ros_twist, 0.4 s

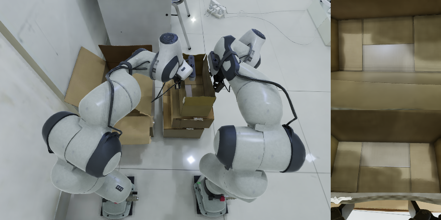R 471 -240 342, -3 37 -93, 100 2 -3, 88. L 471 -79 347, 8 -19 -98, -100 0 -8, 1. Camera -116 20 1165, 47 -3 -88, -2 -100 2

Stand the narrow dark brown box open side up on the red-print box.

right_twist: {linear: {x: 0.000, y: -0.005, z: -0.026}, angular: {x: -0.01, y: 0.00, z: 0.00}}
right_gripper: {position: 0.088}
left_twist: {linear: {x: 0.001, y: 0.000, z: -0.027}, angular: {x: -0.01, y: -0.01, z: 0.01}}
left_gripper: {position: 0.000}
